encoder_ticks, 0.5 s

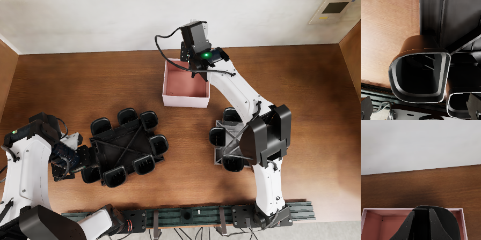R joints 24 131 120 -30 20 21, 589 -49 207, 77 -3 -64, -8 -100 -4, 12. L joints 28 83 59 -76 -1 7, 171 339 129, -15 -7 -99, 35 -94 1, 86. Camera 66 22 794, 37 -1 -93, -4 -100 -1
2323,3540,3410,1708,2280,2282,12,2361,2993,2722,1184,2041,2130,86

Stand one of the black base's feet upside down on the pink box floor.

2323,3564,3401,1716,2295,2272,0,2368,2994,2715,1184,2036,2135,86
